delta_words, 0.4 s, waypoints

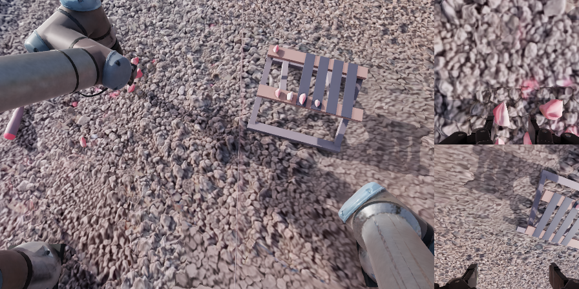R 523 346 332, -4 88 47, -100 -1 -5, 87. L -300 722 494, 0 100 0, -93 0 37, 45. Camera 764, 1 94 34, 100 -1 0

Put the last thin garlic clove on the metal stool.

R open 1 L right 1 up 6 away 1 tipaway 0 open 6
